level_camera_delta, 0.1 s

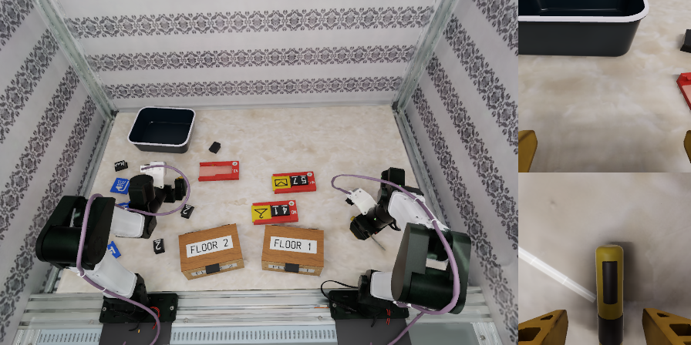R 285 865 384, -13 98 16, 81 1 59, 45. L -327 837 544, 3 44 90, 100 1 -4, 93. Camera 893, -2 83 56, 100 3 0

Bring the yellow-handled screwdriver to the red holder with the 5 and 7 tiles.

R499508508502500500499 L500500500
